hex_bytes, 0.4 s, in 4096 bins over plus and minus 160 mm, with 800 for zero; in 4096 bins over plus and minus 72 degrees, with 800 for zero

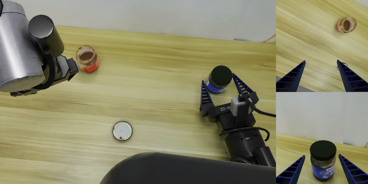R 218 830 295, -24 12 96, 97 -1 24, 84. L -199 707 241, -7 98 17, 92 0 39, 77. Camera 884, 0 95 30, 100 0 0

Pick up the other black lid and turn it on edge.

A5C75E46880580280A3DD8008008008008008003FF
